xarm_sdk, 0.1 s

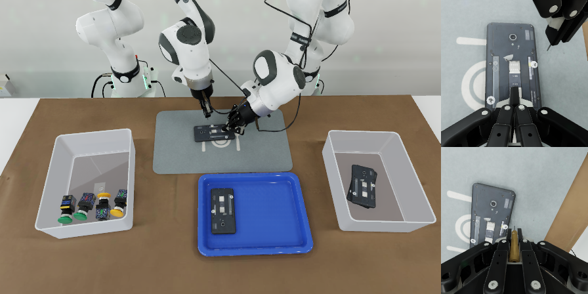R 320 -45 67, -6 12 -99, -96 -29 2, 11. L 360 24 25, -7 -62 -79, -99 -3 11, 0. Camera 1037 -33 853, -58 3 -81, 3 100 2
right.set_servo_cartesian([319.6, -45.2, 66.9, 178.9, 7.6, -73.2])
right.set_gripper_position(109)
left.set_servo_cartesian([360.4, 23.5, 25.5, 172.1, -37.5, -83.2])
left.set_gripper_position(0)

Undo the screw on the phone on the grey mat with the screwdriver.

right.set_servo_cartesian([329.3, -46.7, 62.7, 178.4, 2.2, -82.3])
right.set_gripper_position(0)
left.set_gripper_position(3)
